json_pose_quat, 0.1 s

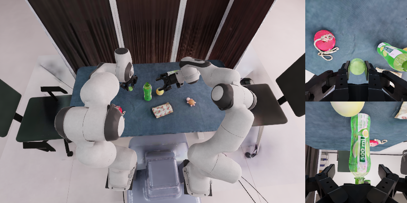R 574 42 161, -21 90 -39, -97 -23 -2, 85. L 478 232 242, -2 -2 -100, 63 -78 0, 28. Camera -145 37 1162, 49 3 -87, 6 -100 0
{"right": {"position": [0.574, 0.042, 0.161], "rotation": [0.349, -0.656, 0.513, 0.430], "gripper": 0.085}, "left": {"position": [0.478, 0.232, 0.242], "rotation": [0.005, 0.943, 0.333, -0.013], "gripper": 0.028}}

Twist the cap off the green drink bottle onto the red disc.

{"right": {"position": [0.576, 0.037, 0.156], "rotation": [0.241, -0.721, 0.574, 0.304]}, "left": {"position": [0.419, 0.300, 0.226], "rotation": [-0.001, 0.929, 0.369, -0.003], "gripper": 0.000}}
